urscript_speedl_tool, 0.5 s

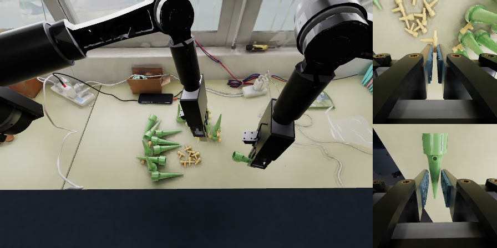R 195 446 182, 7 100 0, 31 -2 95, 18. L 56 451 265, 21 98 -6, 19 2 98, 5. Base. Head 0 56. Camera 543, 0 82 57, 100 0 0

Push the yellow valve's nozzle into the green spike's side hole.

speedl(in_tool([0.000, 0.000, 0.000, 0.00, 0.00, 0.00]), a=5) # right
rq_move(239) # right
speedl(in_tool([-0.059, -0.029, -0.095, 0.04, -0.91, 0.13]), a=5) # left
rq_move(246) # left
set_base([0.000, 0.000, 0.002])
set_head([0.00, 0.00])
